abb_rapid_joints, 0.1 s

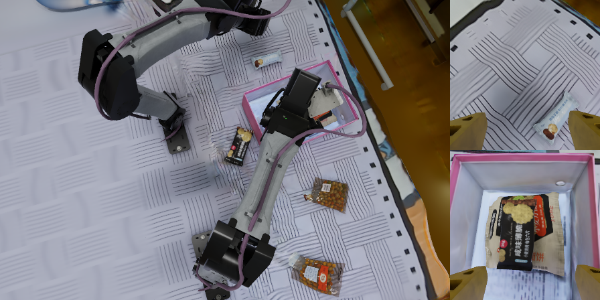R joints 49 114 97 -39 20 33, 375 116 156, 61 17 -78, 19 -98 -7, 68. L joints 27 74 57 -31 -7 -17, 309 413 181, 53 42 -73, 70 -71 10, 62. Camera 105 -24 804, 4 15 -99, 96 -28 0
T_ROB_R: MoveAbsJ [49.0,113.8,97.4,-39.4,20.0,33.2], vmax, fine, tool0;
T_ROB_R: g_MoveTo 68.0;
T_ROB_L: MoveAbsJ [27.1,74.0,57.2,-31.1,-7.5,-16.7], vmax, fine, tool0;
T_ROB_L: g_MoveTo 61.8;

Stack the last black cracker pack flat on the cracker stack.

T_ROB_R: MoveAbsJ [53.4,93.9,73.6,-24.5,16.2,26.2], vmax, fine, tool0;
T_ROB_R: g_MoveTo 68.6;
T_ROB_L: g_MoveTo 62.7;
